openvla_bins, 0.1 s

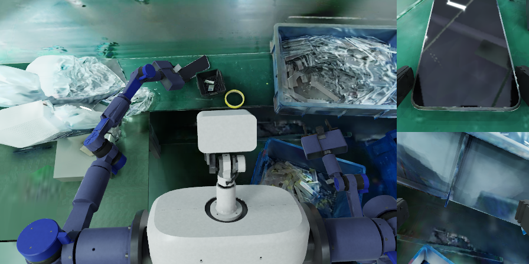R 487 -29 1202, -2 -74 67, 94 -24 -23, 82. L -73 -275 1379, 62 -19 76, 58 77 -27, 73. Camera 1218, -1 -35 -94

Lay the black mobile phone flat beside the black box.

128 128 128 128 128 128 255 128 128 129 128 128 128 97
